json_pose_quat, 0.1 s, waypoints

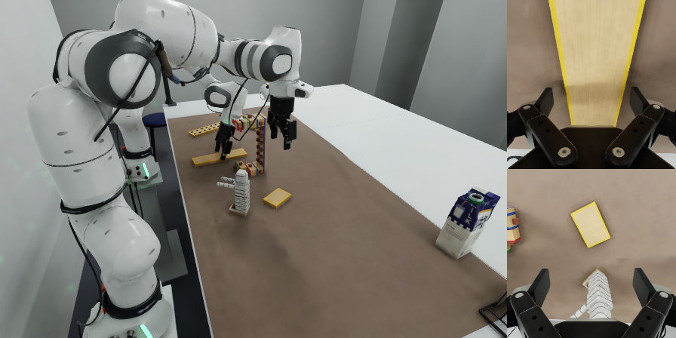R 495 -161 238, 0 0 -100, 7 -100 0, 87. L 361 225 16, -34 -2 -94, 7 -100 0, 87. Camera 146 -903 647, 28 80 -53, 95 -33 0
{"right": {"position": [0.495, -0.161, 0.238], "rotation": [0.000, 0.999, 0.035, 0.001], "gripper": 0.087}, "left": {"position": [0.361, 0.225, 0.016], "rotation": [0.005, 0.985, 0.035, -0.171], "gripper": 0.087}}

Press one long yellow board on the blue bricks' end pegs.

{"right": {"position": [0.495, -0.161, 0.237], "rotation": [0.002, 0.999, 0.035, 0.003], "gripper": 0.088}, "left": {"position": [0.364, 0.220, 0.014], "rotation": [0.006, 0.984, 0.034, -0.176], "gripper": 0.088}}
